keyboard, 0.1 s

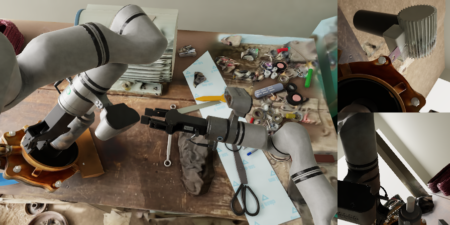R -48 433 237, -98 -7 17, 10 59 80, 38. L -284 418 158, -72 59 -37, -33 -75 -57, 19. Camera 648, 0 87 50, 100 0 0

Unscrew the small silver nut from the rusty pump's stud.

R> x1 L> f3 w1 k1 e1 l1 x1
